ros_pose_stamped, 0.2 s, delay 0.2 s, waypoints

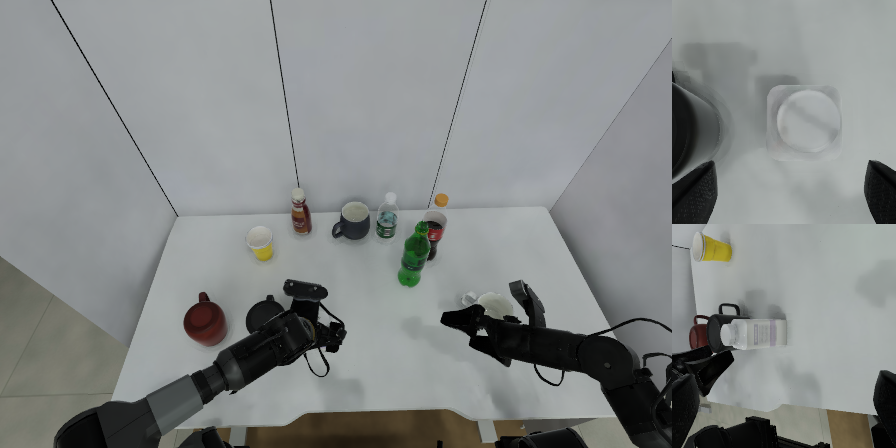R 178 -158 224, 45 64 -62, -13 -64 -76, 100. L 218 127 142, 40 -9 -91, -21 -98 0, 83. Camera -63 68 844, 63 0 -78, -2 -100 -2
right_pose: {position: {x: 0.1779, y: -0.1583, z: 0.2236}, orientation: {x: -0.887, y: 0.156, z: -0.183, w: 0.393}}
right_gripper: {position: 0.0996}
left_pose: {position: {x: 0.2182, y: 0.1274, z: 0.1421}, orientation: {x: 0.973, y: -0.104, z: 0.206, w: 0.023}}
left_gripper: {position: 0.0826}

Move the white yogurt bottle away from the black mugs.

right_pose: {position: {x: 0.1781, y: -0.1573, z: 0.2240}, orientation: {x: -0.889, y: 0.159, z: -0.180, w: 0.390}}
right_gripper: {position: 0.0998}
left_pose: {position: {x: 0.2240, y: 0.1153, z: 0.1401}, orientation: {x: 0.969, y: -0.115, z: 0.217, w: 0.022}}
left_gripper: {position: 0.0822}
